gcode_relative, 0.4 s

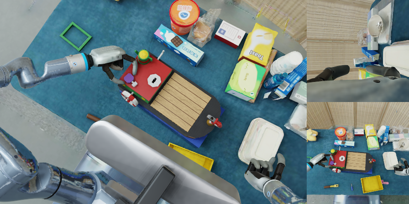R 413 -317 225, 94 -20 -27, -28 -5 -96, 32, tips -15 100 119, -28 129 135, -31 81 85, -49 78 81, -63 79 64. L 359 220 197, -21 -92 -34, 97 -22 -1, 40, tips 18 95 123, 36 130 136, 29 80 71, 47 78 67, 63 84 55. Camera 216 14 1083, 14 10 -99, 58 -82 0

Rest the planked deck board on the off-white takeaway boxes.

T1 G91 G1 X-15.5 Y53.4 Z-3.2 A0.2 B1.7 C-1.6 S29.7
T2 G91 G1 X4.6 Y-8.4 Z35.9 A2.6 B-2.2 C-2.7 S39.5
